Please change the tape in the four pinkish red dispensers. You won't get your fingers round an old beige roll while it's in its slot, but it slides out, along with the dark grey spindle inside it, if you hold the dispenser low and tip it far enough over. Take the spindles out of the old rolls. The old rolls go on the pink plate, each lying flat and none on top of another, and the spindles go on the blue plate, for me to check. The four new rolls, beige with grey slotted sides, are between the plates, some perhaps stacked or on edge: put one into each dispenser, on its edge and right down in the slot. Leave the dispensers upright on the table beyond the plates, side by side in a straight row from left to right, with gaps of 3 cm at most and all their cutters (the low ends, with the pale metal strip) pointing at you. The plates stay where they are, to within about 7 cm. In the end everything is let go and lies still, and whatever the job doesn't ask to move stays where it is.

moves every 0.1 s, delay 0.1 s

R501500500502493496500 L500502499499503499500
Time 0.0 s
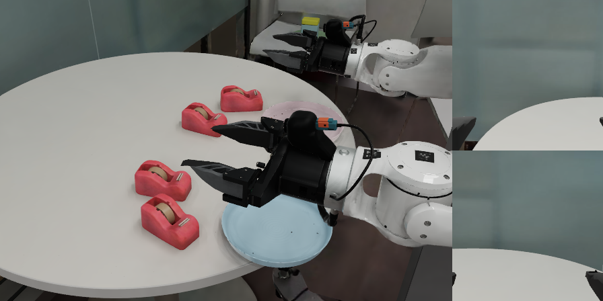C535 R522596491406494533534498594072e652585431 L490585376407500538538498593072e629579340

R503499499504487491500 L500504498497507498500
R505496502505485490500 L499505497496508498500
R505496500505485490500 L499505497496508499500
R505497501505485490500 L499507496495512498500
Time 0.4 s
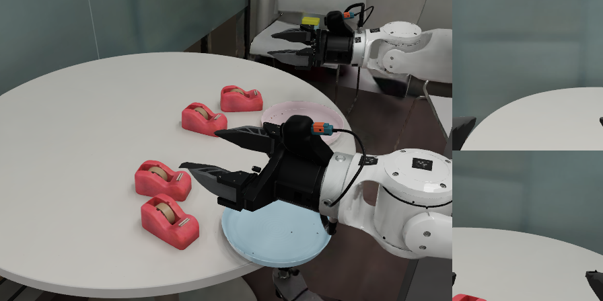C535 R523597490401506513512490599072e657585443 L490587375412504548548501588072e626579332

R504497501505485490500 L499509494493515496500
R504496502505485491500 L498509492492515496500
R504495501505485491500 L498509493492515497500
R504497501505485490500 L498510493492516497500
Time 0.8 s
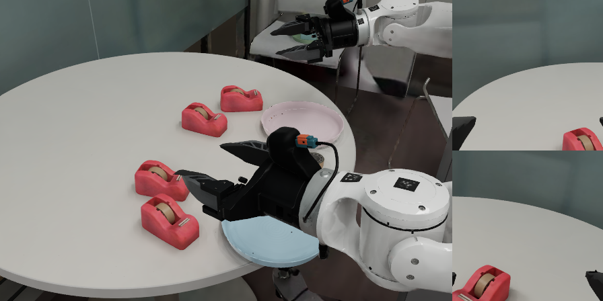C535 R525596490403521491487484598072e660582459 L491591374427515566567506574072e617578320

R504497501505485490500 L498510493493516496500
R504497503505485490500 L497510493493515496500
R504498503505485491500 L497510493493515496500
R503498503505485491500 L498509493493516496500
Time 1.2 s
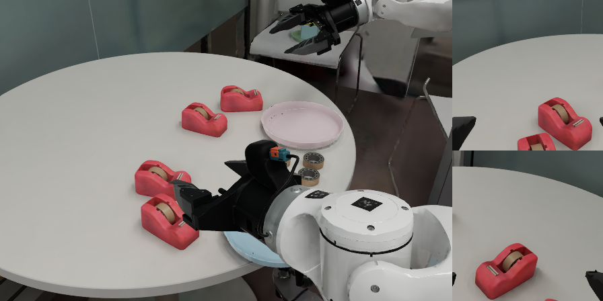C535 R527595490411536471463481591072e658578477 L491595372446526580584508554072e604575309

R504499502504485490500 L498509493493516496500
R504497503505485490500 L498508494494512497500
R504498503505485490500 L498506496496509498500
R504498502504485490500 L500505498497508498500
